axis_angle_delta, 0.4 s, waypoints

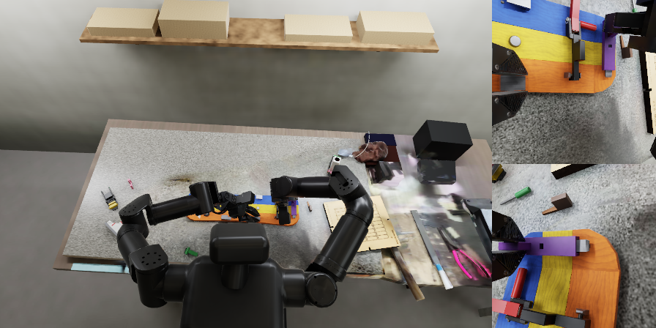R 473 -231 52, 34 -36 -87, 2 93 -37, 10. L 372 -62 36, -1 -65 -76, -100 1 0, 20. Camera -151 -37 1344, 53 2 -85, 5 -100 0

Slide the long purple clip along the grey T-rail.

right position: -0.7 0.1 -0.1; rotation: -0.26 0.95 0.16 0.6; gripper: 0.0
left position: 0.0 0.1 -0.1; rotation: 0.73 0.08 0.68 0.2; gripper: 0.0
